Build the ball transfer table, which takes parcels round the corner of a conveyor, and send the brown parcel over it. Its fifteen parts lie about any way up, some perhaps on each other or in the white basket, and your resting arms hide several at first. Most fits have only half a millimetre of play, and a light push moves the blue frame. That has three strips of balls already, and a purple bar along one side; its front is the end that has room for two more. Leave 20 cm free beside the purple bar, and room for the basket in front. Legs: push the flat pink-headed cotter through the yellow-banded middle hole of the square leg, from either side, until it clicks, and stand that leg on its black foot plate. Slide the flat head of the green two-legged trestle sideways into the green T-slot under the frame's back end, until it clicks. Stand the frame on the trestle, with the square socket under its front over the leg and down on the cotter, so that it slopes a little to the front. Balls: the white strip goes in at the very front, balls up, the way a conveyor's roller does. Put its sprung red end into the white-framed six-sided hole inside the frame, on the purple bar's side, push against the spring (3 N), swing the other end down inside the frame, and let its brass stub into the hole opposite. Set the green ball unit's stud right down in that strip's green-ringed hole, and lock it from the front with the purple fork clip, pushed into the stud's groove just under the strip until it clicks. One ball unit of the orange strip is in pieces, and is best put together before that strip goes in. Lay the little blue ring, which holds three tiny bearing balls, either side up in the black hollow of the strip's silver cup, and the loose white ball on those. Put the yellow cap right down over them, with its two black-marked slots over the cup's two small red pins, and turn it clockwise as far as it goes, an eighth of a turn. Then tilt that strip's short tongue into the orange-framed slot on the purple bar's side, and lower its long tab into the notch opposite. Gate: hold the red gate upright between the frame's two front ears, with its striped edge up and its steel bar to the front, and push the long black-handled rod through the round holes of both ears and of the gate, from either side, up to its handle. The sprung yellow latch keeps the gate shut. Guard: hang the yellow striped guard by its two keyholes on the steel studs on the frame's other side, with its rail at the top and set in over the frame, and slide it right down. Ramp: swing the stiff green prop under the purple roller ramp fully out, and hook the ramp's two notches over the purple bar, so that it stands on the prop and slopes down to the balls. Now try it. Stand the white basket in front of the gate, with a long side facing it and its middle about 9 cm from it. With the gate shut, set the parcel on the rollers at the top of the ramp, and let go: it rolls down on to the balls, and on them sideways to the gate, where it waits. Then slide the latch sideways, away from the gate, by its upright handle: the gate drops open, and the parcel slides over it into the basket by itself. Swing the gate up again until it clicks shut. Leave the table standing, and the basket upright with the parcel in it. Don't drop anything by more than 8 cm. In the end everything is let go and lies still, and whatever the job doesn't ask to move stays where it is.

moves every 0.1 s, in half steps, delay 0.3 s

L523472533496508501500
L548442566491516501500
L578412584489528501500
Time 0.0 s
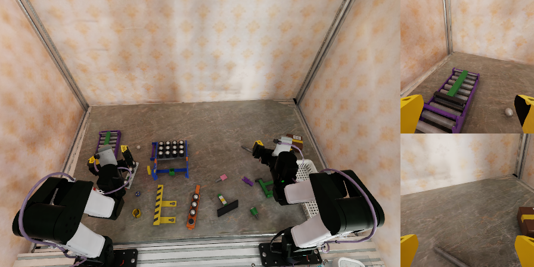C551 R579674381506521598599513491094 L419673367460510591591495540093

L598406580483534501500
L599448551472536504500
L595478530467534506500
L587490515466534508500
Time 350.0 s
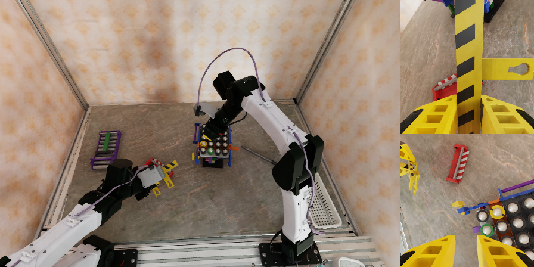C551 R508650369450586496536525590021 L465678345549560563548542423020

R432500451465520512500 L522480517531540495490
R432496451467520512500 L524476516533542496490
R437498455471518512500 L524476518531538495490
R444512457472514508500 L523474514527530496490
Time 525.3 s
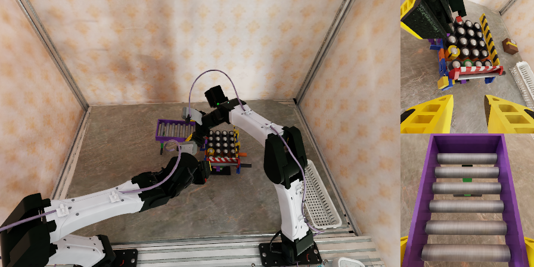C551 R492667388424565505501494600088 L509659346549553570585452477032

hold
hold
hold
R500496500
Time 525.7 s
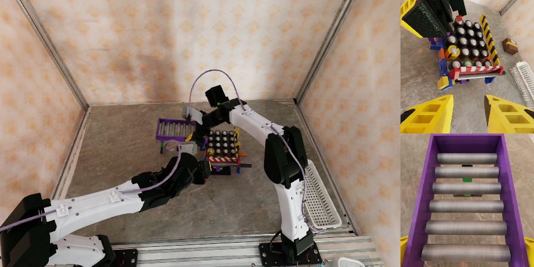C551 R492667389424565506502493600088 L509659346549553570585452477032

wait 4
R500502500
R500508500
R500508500
R500506500
hold
hold
R499504502
R499510502
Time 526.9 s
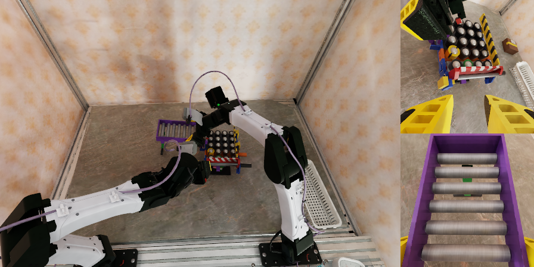C551 R492668388424565506502493600088 L509659346549553570585452477032

R500510500
R500506500
hold
hold
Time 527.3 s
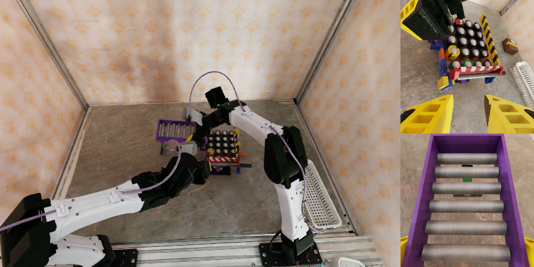C551 R492669389424565506502493600088 L509659346549553570585452477032

R499506502
R499512502
R499512502
R500510500
R500506500
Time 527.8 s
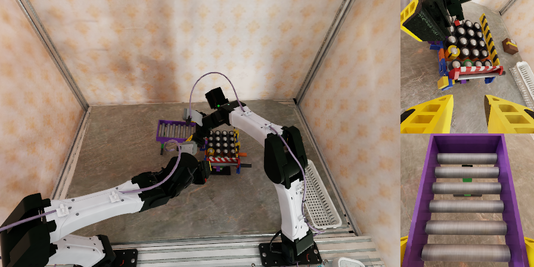C551 R492670389424565506502493600088 L509659346549553570585452477032

R500506500
R500506500
R500506500
R500504500
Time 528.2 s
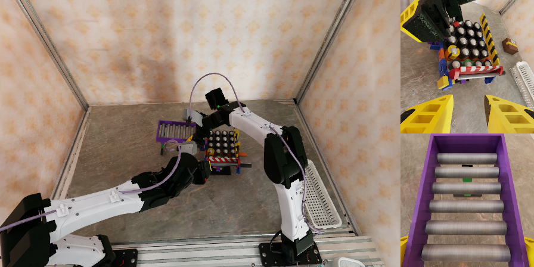C551 R492670389424565506502493600088 L509659346549553569585452477032

R500504500
R500504500
R500504500
R500504500
R500504500
R500504500
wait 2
R500508500
R499514502
R499514502
R500512500
R500510500
R500510500
R500508500
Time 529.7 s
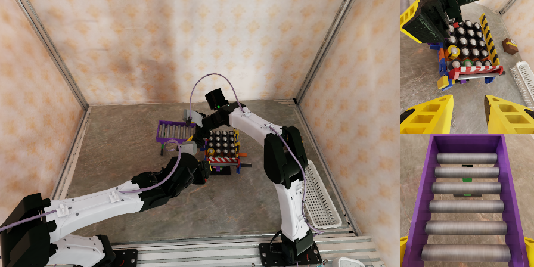C551 R492671389424564506502492600088 L509659346549553569585452477032

R500508500
R500508500
R500508500
R500508500
R500506500
R500506500
R500504500
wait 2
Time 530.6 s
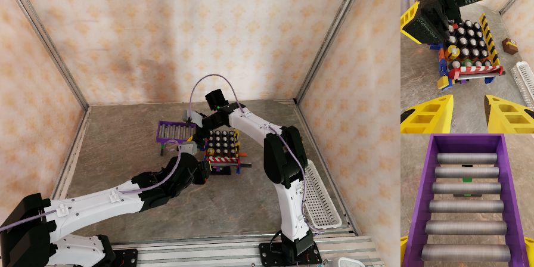C551 R492671389424564506502493600088 L509659346549553569585452477032

R500506500
R500510500
R500510500
R500508500
R500504500
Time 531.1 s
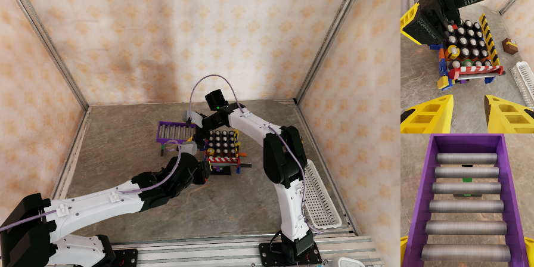C551 R492672389424565506502493600088 L509659346549553569585452477032

hold
R500506500
R500510500
R500510500
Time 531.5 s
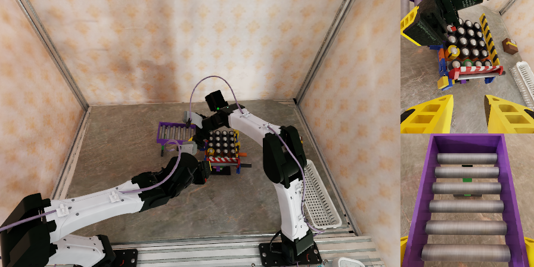C551 R492673389424565506502493600088 L509659346549553569585452477032

R500506500
hold
hold
R500504500
R500506500
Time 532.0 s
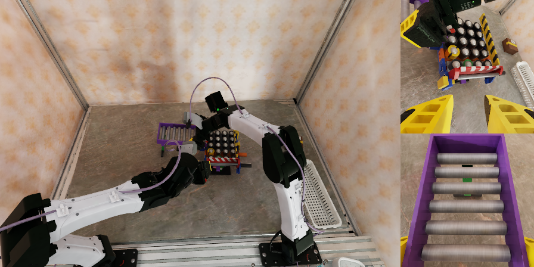C551 R492674389424565506502493600088 L509659346549553569585452477032

R500506500
hold
hold
hold
hold
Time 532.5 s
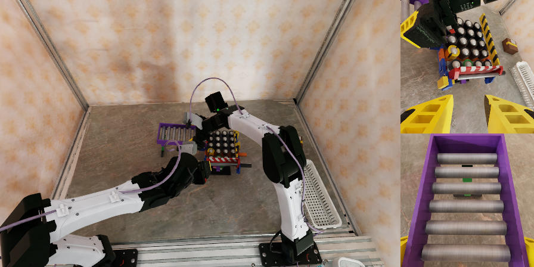C551 R492675389424565506502493600088 L509659346549553569585452477032

hold
R500502500500500500514
R500502500500500500506
R504496499500500500505
R509492497
R511496497
R511496497
